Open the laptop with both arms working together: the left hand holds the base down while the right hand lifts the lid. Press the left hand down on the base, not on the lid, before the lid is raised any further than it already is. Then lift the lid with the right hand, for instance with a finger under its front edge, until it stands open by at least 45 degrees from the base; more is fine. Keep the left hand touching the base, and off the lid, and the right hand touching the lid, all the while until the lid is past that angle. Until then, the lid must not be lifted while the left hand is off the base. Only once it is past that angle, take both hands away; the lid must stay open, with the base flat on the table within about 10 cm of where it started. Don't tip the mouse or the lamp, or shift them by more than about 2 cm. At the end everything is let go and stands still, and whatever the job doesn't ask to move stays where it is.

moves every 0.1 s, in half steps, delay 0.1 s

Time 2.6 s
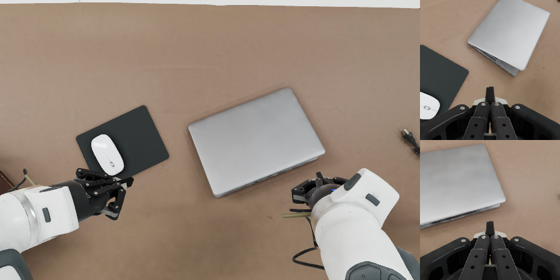C584 R558670248516592536597479509000e601583120 L463668245557579524573466440000e398585119

R477528473522500493500 L557530469521518479500
R471534471524498493500 L567538468523520477500
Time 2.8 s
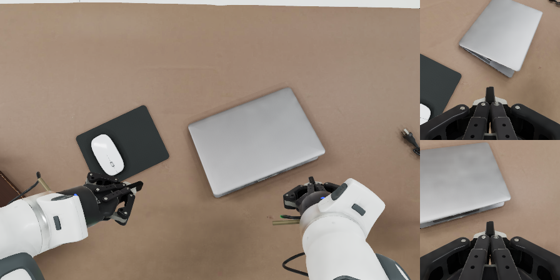C584 R555674245517590540597478509000e600583119 L468670243562574525567465435000e396585119

R481526474520500494500 L551534477518514484500
R483530476520500494500 L552544483518514486500
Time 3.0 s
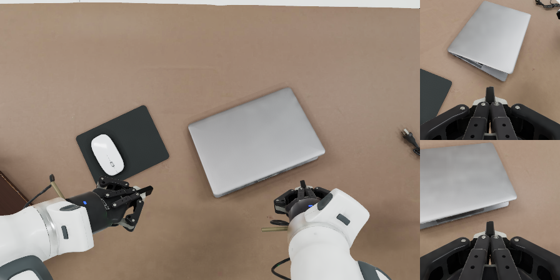C584 R552676243518589542597476509000e599583119 L472673241567570526563465431000e395585120

R484530482522500493500 L556550489518516484500
R480538483526498491500 L564560488522520483500
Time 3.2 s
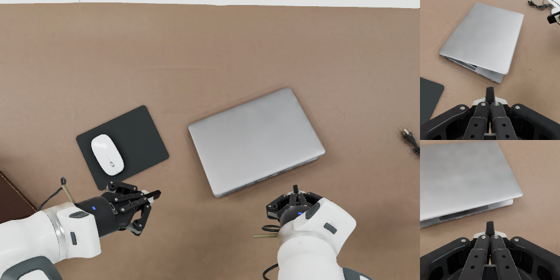C584 R548680241519587546596474509000e598584118 L477676238572565526558466426000e394584124

R488530488522500493500 L550552493516514490500
R490538490520500494500 L548558497516514490500
